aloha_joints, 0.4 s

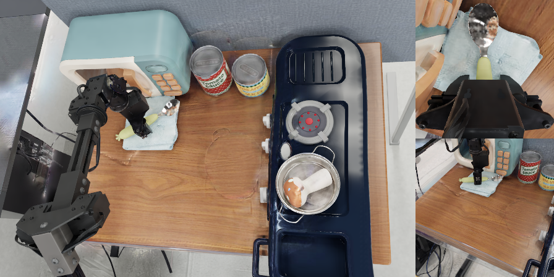R joints 16 46 -22 0 68 73, 419 117 25, -2 -4 -100, -85 -53 4, 34. Camera 159 -250 741, 29 29 -91, 12 -96 -26
[0.276, 0.804, -0.379, -0.006, 1.179, 1.269, 0.71]

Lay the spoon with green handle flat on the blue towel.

[0.282, 0.738, -0.372, -0.007, 1.240, 1.257, 0.75]
